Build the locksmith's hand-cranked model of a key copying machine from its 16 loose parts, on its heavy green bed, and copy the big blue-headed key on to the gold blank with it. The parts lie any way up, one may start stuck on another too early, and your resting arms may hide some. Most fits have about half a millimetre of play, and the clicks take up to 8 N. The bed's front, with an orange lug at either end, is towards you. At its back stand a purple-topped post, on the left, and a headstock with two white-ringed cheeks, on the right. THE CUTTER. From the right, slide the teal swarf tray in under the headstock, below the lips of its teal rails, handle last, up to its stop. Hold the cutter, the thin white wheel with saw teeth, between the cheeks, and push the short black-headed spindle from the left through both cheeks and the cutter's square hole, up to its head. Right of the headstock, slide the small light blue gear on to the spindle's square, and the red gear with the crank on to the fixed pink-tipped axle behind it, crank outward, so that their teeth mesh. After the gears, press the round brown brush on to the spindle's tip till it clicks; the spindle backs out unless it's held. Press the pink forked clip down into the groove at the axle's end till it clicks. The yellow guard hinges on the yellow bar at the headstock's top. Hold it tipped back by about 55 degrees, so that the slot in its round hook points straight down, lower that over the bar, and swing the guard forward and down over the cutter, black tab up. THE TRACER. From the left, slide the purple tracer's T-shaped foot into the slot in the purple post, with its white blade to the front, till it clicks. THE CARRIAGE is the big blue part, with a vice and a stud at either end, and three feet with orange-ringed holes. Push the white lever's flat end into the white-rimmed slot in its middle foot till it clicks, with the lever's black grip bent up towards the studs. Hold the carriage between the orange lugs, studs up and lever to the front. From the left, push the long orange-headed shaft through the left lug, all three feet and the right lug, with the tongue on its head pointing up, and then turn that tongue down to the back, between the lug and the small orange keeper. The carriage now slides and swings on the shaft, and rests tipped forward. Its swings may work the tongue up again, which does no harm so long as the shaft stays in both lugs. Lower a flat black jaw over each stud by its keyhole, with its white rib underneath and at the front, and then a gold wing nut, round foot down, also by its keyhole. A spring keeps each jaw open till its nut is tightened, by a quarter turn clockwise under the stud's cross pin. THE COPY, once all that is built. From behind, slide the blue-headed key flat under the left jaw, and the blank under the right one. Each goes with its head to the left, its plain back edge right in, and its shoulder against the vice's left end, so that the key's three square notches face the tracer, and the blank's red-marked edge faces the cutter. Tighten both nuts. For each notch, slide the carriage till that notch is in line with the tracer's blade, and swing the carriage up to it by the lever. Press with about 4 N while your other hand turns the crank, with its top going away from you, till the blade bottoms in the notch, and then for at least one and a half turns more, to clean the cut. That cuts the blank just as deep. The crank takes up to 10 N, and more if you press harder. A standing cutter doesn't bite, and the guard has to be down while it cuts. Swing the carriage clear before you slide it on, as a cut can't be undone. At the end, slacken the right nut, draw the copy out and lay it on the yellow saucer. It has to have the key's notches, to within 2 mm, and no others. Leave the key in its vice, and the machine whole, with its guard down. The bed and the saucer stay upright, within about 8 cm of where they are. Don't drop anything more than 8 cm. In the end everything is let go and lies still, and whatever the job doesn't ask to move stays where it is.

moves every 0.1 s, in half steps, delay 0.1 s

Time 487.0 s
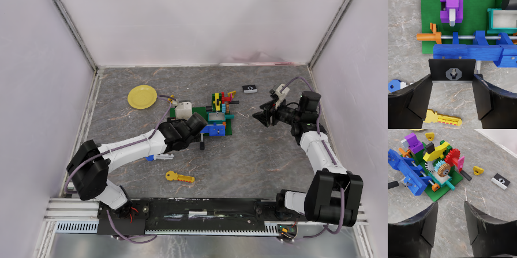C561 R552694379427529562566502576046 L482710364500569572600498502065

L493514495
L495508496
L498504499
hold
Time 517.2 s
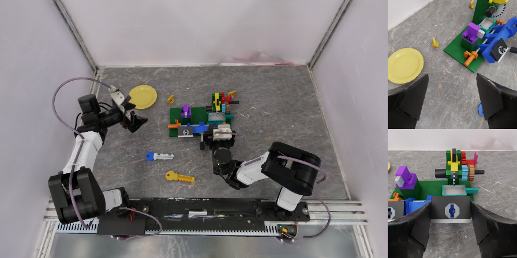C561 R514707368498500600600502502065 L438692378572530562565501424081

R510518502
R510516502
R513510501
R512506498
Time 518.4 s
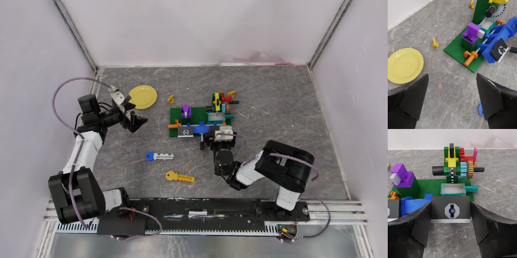C561 R515710368498499600600503502065 L438692378572530562565501424081

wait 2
R502504501500500496490
R502510501
R502510501
R501510503
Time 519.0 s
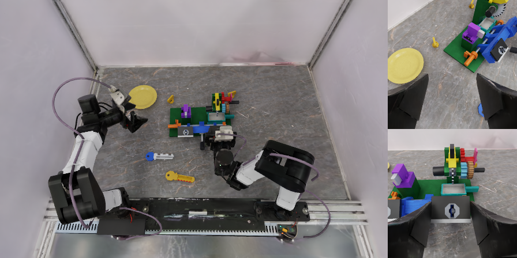C561 R515710368498499600600503502065 L438692378572530562565501424081

R501508503
R501504503
R500504500
R500506500
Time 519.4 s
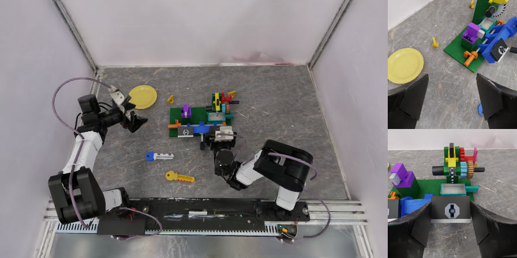C561 R515710369498499600600503502065 L438692378572530562565501424081

R500506500
R500504500
hold
hold
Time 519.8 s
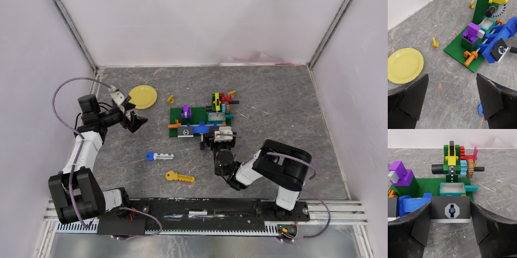C561 R515711369498499600600501502065 L438692378572530562565501424081

hold
R499500502
R499502502
R498504504
R498506504
R499508506
R499506506
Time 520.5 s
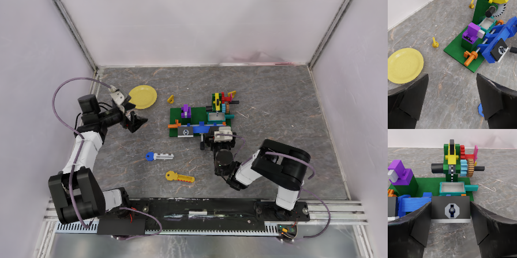C561 R515712369498499600600500502065 L438692378572530562565501424081

R499504506
R499504506
R499508506
R499510508
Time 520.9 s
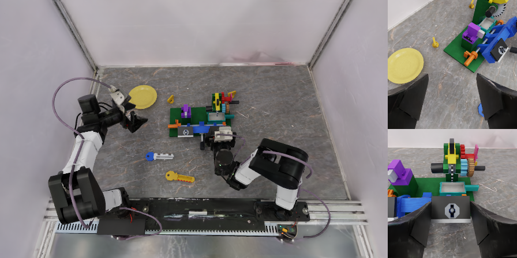C561 R515712369498499600600501502065 L438692378572530562565501424081

R498508506
R498506506
R498504504
R498504504
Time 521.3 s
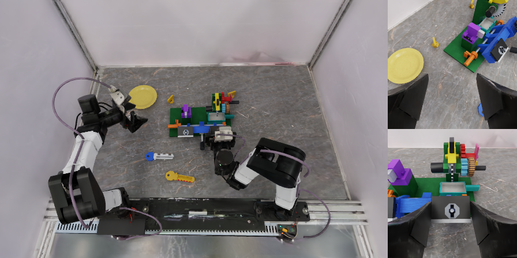C561 R515713370497499600600502503065 L438692378572530562565501424081

R498504504
R498502504
hold
hold
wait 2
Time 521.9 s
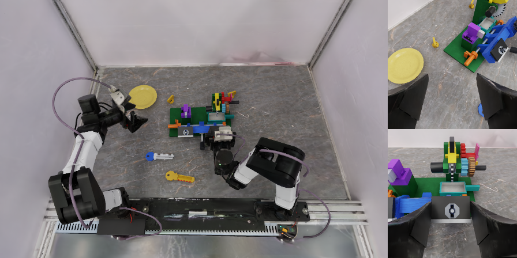C561 R515713370498499600600501502065 L438692378572530562565501424081

hold
hold
hold
R500502500
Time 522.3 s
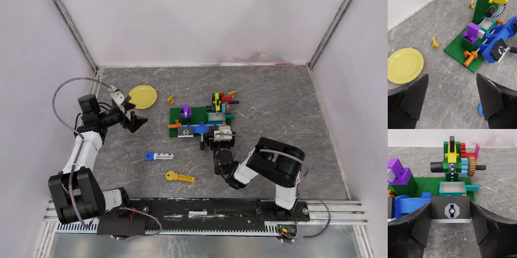C561 R515714370498499600600501502065 L438692378572530562565501424081

R499502502
R499504502
R498504504
R498506504
